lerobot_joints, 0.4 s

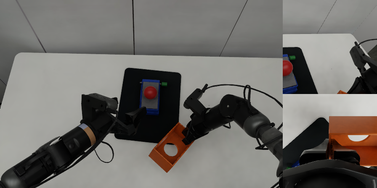R joints 16 92 -50 32 50 -49, 249 -133 133, -1 42 -91, -72 63 30, 3. L joints -46 65 -40 27 1 -58, 259 52 318, 67 -65 -36, -47 -74 48, 99. Camera -11 13 952, 44 0 -90, 1 -100 0
{"right_j1.pos": 16.5, "right_j2.pos": 92.3, "right_j3.pos": -50.0, "right_j4.pos": 32.3, "right_j5.pos": 50.5, "right_j6.pos": -49.4, "right_grip.pos": 3, "left_j1.pos": -45.7, "left_j2.pos": 64.6, "left_j3.pos": -39.6, "left_j4.pos": 26.9, "left_j5.pos": 0.7, "left_j6.pos": -58.0, "left_grip.pos": 99}

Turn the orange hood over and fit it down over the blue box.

{"right_j1.pos": 20.9, "right_j2.pos": 80.3, "right_j3.pos": -50.5, "right_j4.pos": 49.6, "right_j5.pos": 62.7, "right_j6.pos": -26.3, "right_grip.pos": 0, "left_j1.pos": -43.0, "left_j2.pos": 44.5, "left_j3.pos": -22.1, "left_j4.pos": 19.4, "left_j5.pos": -27.0, "left_j6.pos": -52.3, "left_grip.pos": 100}
